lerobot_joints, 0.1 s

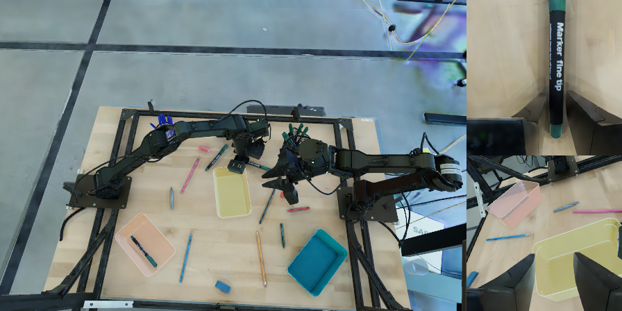R joints -7 63 40 -6 -15 12, 3 -105 216, -14 87 -48, 95 -2 -31, 28. L joints 22 146 126 -62 10 39, 158 -44 16, -12 -20 -97, -95 32 6, 15. Camera -298 -6 1039, 42 1 -91, 5 -100 1
{"right_j1.pos": -6.6, "right_j2.pos": 62.7, "right_j3.pos": 40.0, "right_j4.pos": -6.4, "right_j5.pos": -14.9, "right_j6.pos": 12.3, "right_grip.pos": 35, "left_j1.pos": 21.6, "left_j2.pos": 145.9, "left_j3.pos": 125.9, "left_j4.pos": -61.5, "left_j5.pos": 10.5, "left_j6.pos": 38.7, "left_grip.pos": 19}

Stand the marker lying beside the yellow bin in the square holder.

{"right_j1.pos": -6.6, "right_j2.pos": 62.7, "right_j3.pos": 40.0, "right_j4.pos": -6.4, "right_j5.pos": -14.9, "right_j6.pos": 12.3, "right_grip.pos": 36, "left_j1.pos": 21.5, "left_j2.pos": 146.1, "left_j3.pos": 126.4, "left_j4.pos": -62.0, "left_j5.pos": 10.5, "left_j6.pos": 38.8, "left_grip.pos": 0}
